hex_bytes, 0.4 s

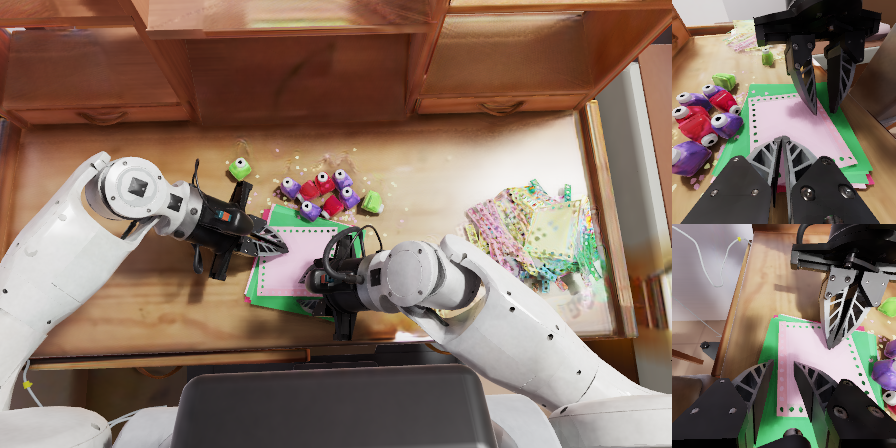R -42 811 91, -64 77 1, 1 0 100, 25. L -89 815 159, 73 66 -18, -25 1 -97, 0. Camera 832, 0 97 23, 100 0 0

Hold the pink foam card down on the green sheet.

7D080183A800800800B2B800800800800800800FFF
